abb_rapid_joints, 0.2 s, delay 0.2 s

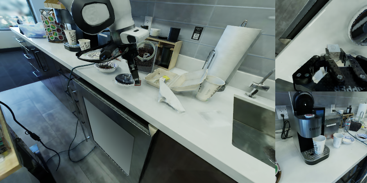R joints -45 24 9 -113 -15 155 18, 559 -411 78, 23 -23 -95, 68 73 -1, 30. Camera 207 -676 326, 66 47 -58, 63 -77 10
MoveAbsJ [-44.8,23.8,8.8,-113.0,-14.6,155.2,17.6], vmax, fine, tool0;
g_MoveTo 30.0;

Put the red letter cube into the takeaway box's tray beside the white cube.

MoveAbsJ [-54.4,38.8,23.2,-86.2,-8.0,138.6,-26.8], vmax, fine, tool0;
g_MoveTo 0.4;
